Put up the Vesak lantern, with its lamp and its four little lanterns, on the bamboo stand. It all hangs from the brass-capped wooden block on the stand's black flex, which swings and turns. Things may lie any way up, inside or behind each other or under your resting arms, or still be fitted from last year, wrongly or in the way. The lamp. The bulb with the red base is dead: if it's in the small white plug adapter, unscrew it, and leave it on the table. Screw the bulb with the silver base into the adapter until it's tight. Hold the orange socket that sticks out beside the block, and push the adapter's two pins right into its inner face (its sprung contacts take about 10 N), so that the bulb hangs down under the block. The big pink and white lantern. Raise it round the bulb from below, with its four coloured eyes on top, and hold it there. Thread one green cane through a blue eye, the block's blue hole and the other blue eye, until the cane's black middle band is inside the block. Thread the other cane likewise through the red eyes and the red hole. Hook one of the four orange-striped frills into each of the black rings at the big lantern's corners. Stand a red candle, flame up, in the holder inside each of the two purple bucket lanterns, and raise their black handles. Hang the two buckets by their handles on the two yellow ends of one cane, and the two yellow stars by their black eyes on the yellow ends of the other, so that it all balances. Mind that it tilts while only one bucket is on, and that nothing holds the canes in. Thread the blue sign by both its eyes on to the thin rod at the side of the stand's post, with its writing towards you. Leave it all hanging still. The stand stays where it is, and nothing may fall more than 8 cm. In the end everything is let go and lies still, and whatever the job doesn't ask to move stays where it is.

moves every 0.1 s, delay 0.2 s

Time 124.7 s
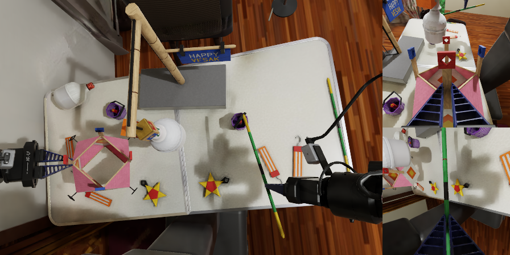C577 R519661230425566506566575497007e574588170 L387649245586550504512486402014e328572190

R487483488498497507493 L506497499497504505490
R488483486499497507493 L507500501498503505490
R486477482499496510493 L509504501498503508490
R484474478499495512493 L512503503499504508490
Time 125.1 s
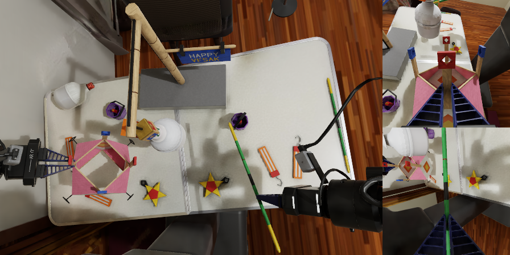C577 R513652224417556501556583497007e574589167 L389649244581559496508482402014e328573191

R490483486500497507493 L509501502500503505490
R491483484501497507493 L510504506501502506490
R489477478501495510493 L511509510502501509490
R488475475500494511493 L516508512503502509490
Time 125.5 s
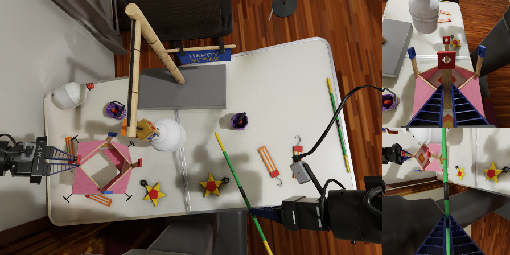C577 R508644217410544496544590499007e573590163 L392651246573568493507482402014e328576193

R492484484500496507493 L511505507502501505490
R494484483501496507493e496506488 L512504510504500504490
R493481478502496508493 L512508514505499507490
R493481479502496508493 L514506514505500506490
